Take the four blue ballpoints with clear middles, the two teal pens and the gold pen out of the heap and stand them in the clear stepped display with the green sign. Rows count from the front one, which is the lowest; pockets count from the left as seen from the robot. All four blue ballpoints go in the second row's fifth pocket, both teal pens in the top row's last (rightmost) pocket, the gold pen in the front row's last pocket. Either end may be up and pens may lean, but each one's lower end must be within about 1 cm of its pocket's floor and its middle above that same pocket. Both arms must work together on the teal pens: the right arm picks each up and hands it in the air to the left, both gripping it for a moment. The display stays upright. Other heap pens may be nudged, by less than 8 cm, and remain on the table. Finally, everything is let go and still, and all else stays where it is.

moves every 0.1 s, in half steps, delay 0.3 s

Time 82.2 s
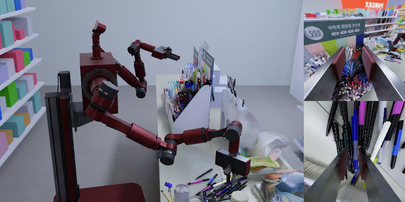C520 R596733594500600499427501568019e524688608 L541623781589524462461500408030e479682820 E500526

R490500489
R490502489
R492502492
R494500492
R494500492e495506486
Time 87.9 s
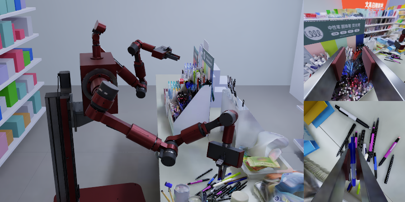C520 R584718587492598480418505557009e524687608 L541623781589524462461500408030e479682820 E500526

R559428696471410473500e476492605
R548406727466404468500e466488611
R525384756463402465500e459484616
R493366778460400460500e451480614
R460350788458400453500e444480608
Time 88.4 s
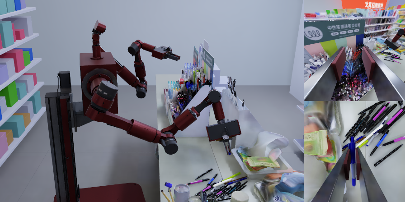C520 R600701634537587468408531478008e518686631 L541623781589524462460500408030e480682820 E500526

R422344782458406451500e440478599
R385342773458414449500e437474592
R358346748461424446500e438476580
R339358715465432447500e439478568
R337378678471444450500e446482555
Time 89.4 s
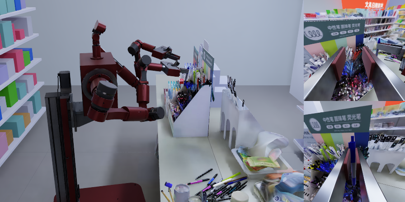C520 R548631751593515534535501406008e491677672 L541623781589524462461500408030e480682820 E500526

hold
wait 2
R506514501e499506496
R521554509502504500500e500526484
R535606516502508499500e497548469
R541650518500506498500e492568455
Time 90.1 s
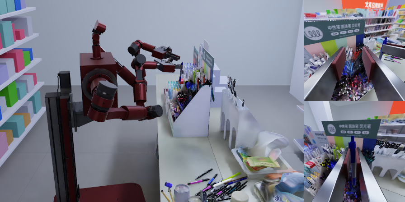C520 R545630754592512537538499407008e489679671 L541623781589524462461500408030e480682820 E500526

R536682514e486576443
R522704509498498501500e481578440
R509692504496496501500e479570442
R499664498496494501500e478554452
R494602499e486532470
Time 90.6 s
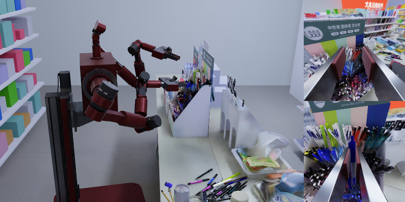C520 R553670758593510535535501406009e487692662 L541623781589524462461500408030e480682820 E500526

R499540498e494512488
R498504500
hold
hold
hold
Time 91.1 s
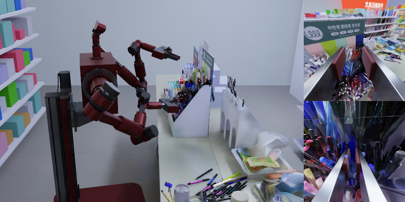C520 R552695758592512537537498407009e484701654 L541623781589524462461500408030e480682820 E500526

hold
R500500500500500502540
R500500500500500502540
R500500500500500500519
Re487506501
Re487504501
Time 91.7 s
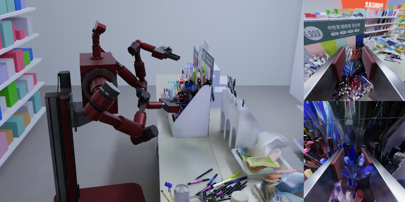C520 R553695758592512537537499407048e484701654 L541623781589524462461500408030e480682820 E500526

hold
hold
hold
R501490496504504501500e494498507
R504468482513516505500e489486522
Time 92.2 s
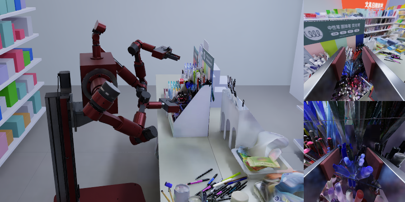C520 R553694758592512537537499407048e482701655 L541623781589524462461500408030e480682820 E500526

R504444464524532512500e482472543
R497430450533542516500e474460558
R483428441539546517500e467454562
R469436437538546515500e464454557
R460450441536544514500e465454553
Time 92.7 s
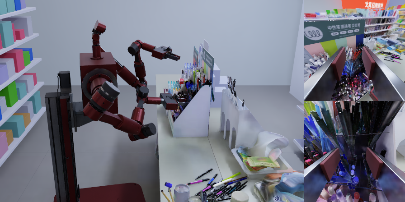C520 R553684751597515519516518403048e479697661 L541623781589524462461500408030e480682820 E500526

R459464456528534513500e470462542
R473478473517520508500e480476524
R490492489505508503500e491490510
hold
hold
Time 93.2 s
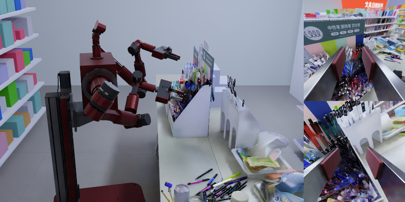C520 R545672737596525491480545413049e472687673 L541623781589524462461500408030e480682820 E500526

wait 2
R510510492501504502500e505502497
R539538466508512510500e519506488
R576572431514522520500e538512476
R605602393518534527500e558516462
R620626355525546533500e573518449
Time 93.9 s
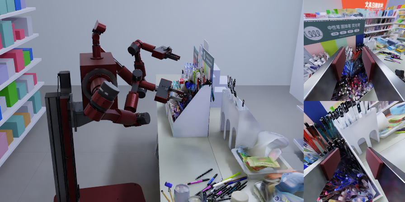C520 R548675734595529487474546415049e474687672 L541623781589524462461500408030e480682820 E500526

R623636323533556536500e585518436
R620636296538566538500e594514423
R605628280543574535500e597510410
R586614274548582532500e597504400
R568594278547586525500e593498390
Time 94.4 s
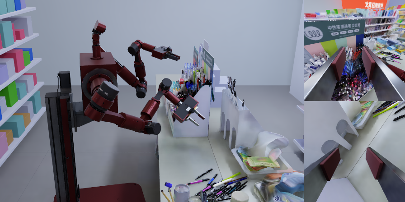C520 R579708693567563462427550453049e492690658 L541623781589524462461500408030e480682820 E500526

R551570292548586522500e584492388
R539546306549584518500e577486382
R530526326548580513500e564482384
R523508347545574509500e552480391
R517494375540564505500e539480402
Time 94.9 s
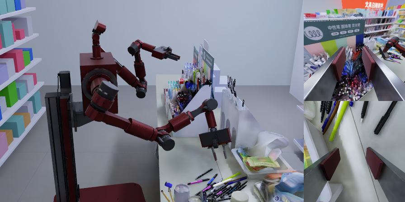C520 R596732637516593467415530543049e515689631 L541623781589524462461500408030e479682820 E500526

R515486403532550505500e529480420
R511486429524536504500e520482441
R506490458514522501500e510492465
R502496484504508501500e503498488
hold
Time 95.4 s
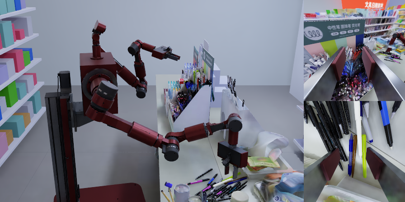C520 R600731606500600496451503587049e526685609 L541623781589524462461500408030e480682820 E500526

hold
hold
hold
R499506504500500500470
R499510506500500498470
R497510505500500500492
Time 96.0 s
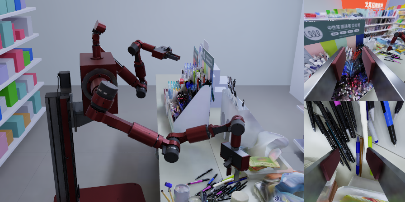C520 R600730604500600499454501589049e527684605 L541623781589524462460500408030e480682820 E500526

R497510505
R497508503
R498506501
R499506504
R499506504
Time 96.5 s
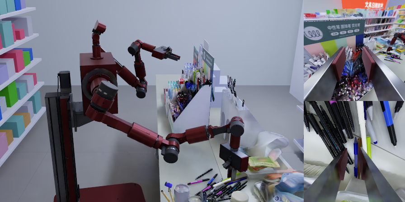C520 R600732605499600499454501589019e526685606 L541623781589524462460500408030e480682820 E500526

R499506504
R498506501
R498506501
R499506504
R499506504
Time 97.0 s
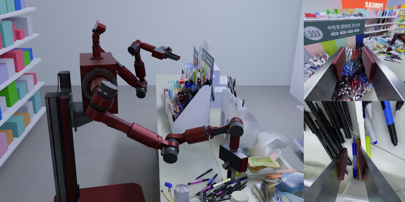C520 R599734606499600499454501589019e525686606 L541623781589524462460500408030e480682820 E500526

R497506503
R497506503
R500506502
hold
hold
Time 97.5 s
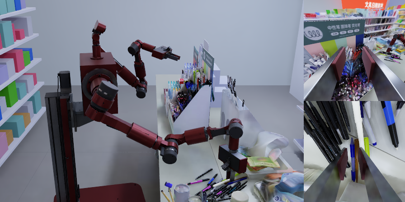C520 R598736607499600499454501589019e525687607 L541623781589524462460500408030e480682820 E500526

hold
hold
R500502500500500500486
R500506502500500500486
R500506502
R501506502
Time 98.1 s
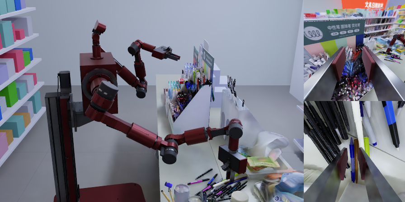C520 R599736607499600499454501589006e524687607 L541623781589524462460500408030e480682820 E500526

R501508502
R500506500
R500506500
R500508500
R500508500
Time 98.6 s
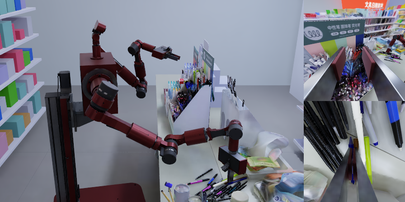C520 R599738607499600498454501589002e524687607 L541623781589524462460500408030e480682820 E500526

hold
hold
hold
hold
hold
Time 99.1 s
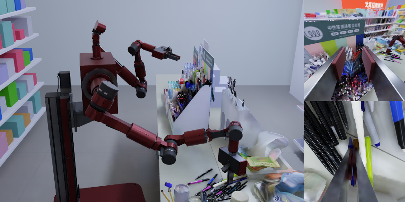C520 R599739607500600499454501589001e524688607 L541623781589524462460500408030e480682820 E500526

hold
R500502500
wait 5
R500502500
hold
hold
hold
hold
R500502500500500500522
R500502500500500500522
R500500500500500500505
hold
hold
hold
hold
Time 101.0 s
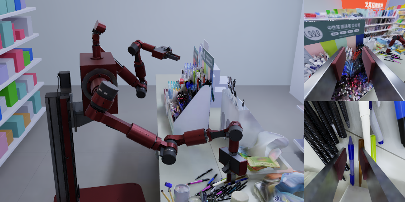C520 R600739607501600498454502589023e524688607 L541623781589524462460500408030e480682820 E500526

hold
R498492500
R498482500
R499478494
R501478488
R502486492
R501496496
hold
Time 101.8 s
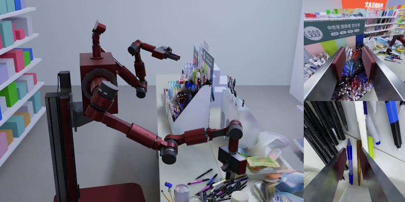C520 R599736607499600499454500589023e524687607 L541623781589524462460500408030e480682820 E500526

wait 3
R501500496
R501502494
R501502494
R501502494500502500500
R502502492
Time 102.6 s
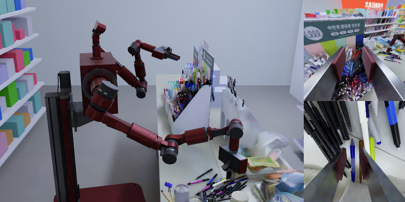C520 R599736606499600499454501589023e525687606 L541623781589524462460500408030e480682820 E500526

R502502492
hold
R500502502
R501504504
hold
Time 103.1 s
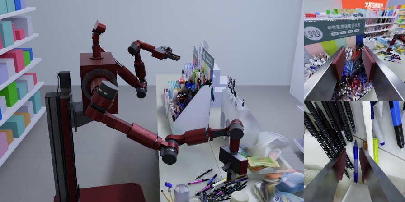C520 R599736604499600499455501589023e525687605 L541623781589524462460500408030e480682820 E500526

R499500504
R499502506
R499502506
R499502504
hold
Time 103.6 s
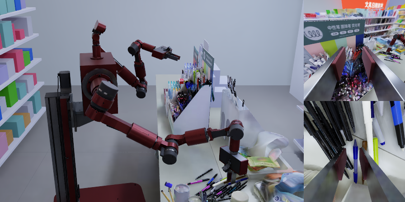C520 R599736605499600499455501589023e525687605 L541623781589524462460500408030e480682820 E500526

hold
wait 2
R500502500500502500488
R500506500500502500488
R500508500
R500506500
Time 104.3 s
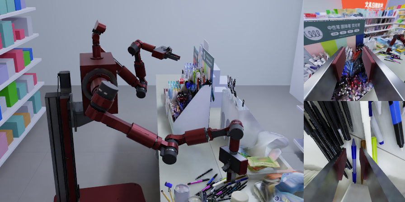C520 R599737605499600499455501589015e525687606 L541623781589524462460500408030e480682820 E500526

R500506500
R500508500
R500506500
hold
R500504500
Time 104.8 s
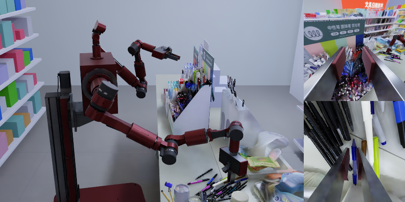C520 R599739605499600499455501589012e524687606 L541623781589524462460500408030e480682820 E500526

R500508500
R500508500
hold
hold
hold
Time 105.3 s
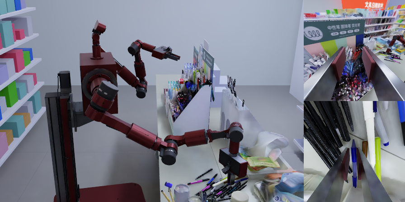C520 R599740605499600499455501589012e524688606 L541623781589524462460500408030e480682820 E500526

hold
hold
R500500500500500500494
R500500500500500500494
hold
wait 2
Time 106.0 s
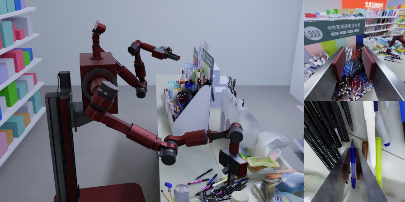C520 R599740605499600499456501590009e524688606 L541623781589524462460500408030e480682820 E500526

hold
R493490496499498504500e504494499
R472466487492498519500e521474499
R450436476484498533500e535450498
R442410468481498539500e542438497
R445410471482502533500e536444496
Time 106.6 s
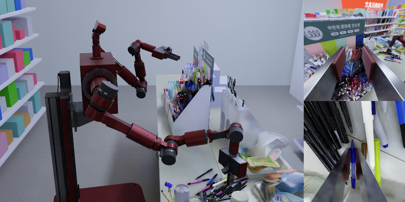C520 R596738605493600496455500589009e526685606 L541623781589524462460500408030e480682820 E500526

R465436482489504522500e521464497
R487474493496502509500e510482500
R499494498
hold
hold
